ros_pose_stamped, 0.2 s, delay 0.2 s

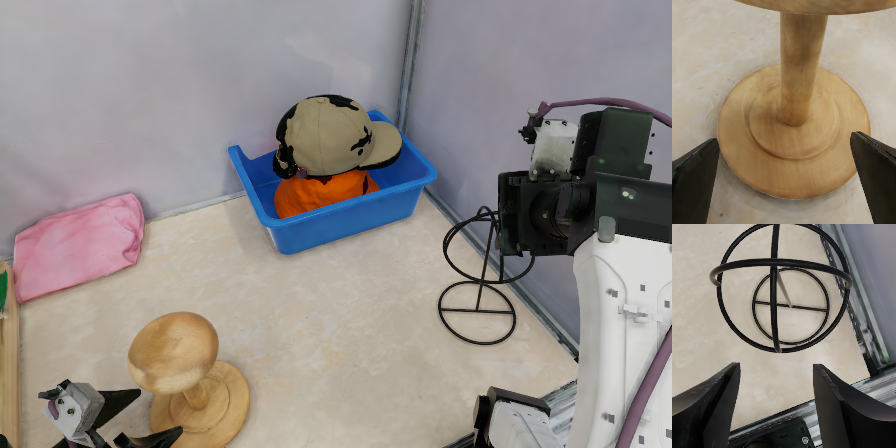R 173 -415 288, 69 -28 -67, -37 -93 1, 50. L 250 125 87, 49 -86 -14, -86 -50 4, 90. Camera -114 -7 736, 65 -30 -70, -42 -91 -1
right_pose: {position: {x: 0.1733, y: -0.4146, z: 0.2878}, orientation: {x: 0.898, y: -0.170, z: 0.397, w: 0.078}}
right_gripper: {position: 0.0503}
left_pose: {position: {x: 0.2504, y: 0.1251, z: 0.0875}, orientation: {x: 0.660, y: -0.364, z: 0.561, w: 0.343}}
left_gripper: {position: 0.0900}

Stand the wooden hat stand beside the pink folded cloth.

right_pose: {position: {x: 0.1731, y: -0.4143, z: 0.2876}, orientation: {x: 0.898, y: -0.169, z: 0.398, w: 0.079}}
right_gripper: {position: 0.0500}
left_pose: {position: {x: 0.2439, y: 0.1143, z: 0.0953}, orientation: {x: 0.635, y: -0.393, z: 0.561, w: 0.359}}
